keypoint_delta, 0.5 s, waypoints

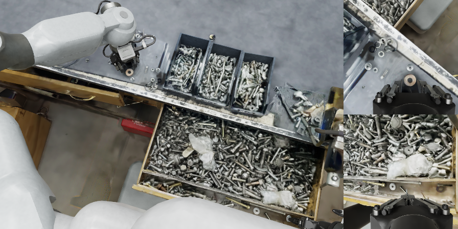R 398 1090 -31, -38 91 19, 88 42 -23, 1. L -150 988 469, 0 100 1, -92 0 -39, 35. Camera 1010, 0 96 30, 100 0 0

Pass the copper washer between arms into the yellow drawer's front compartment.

R497563497501502497493498499 L499512499514500507484500494
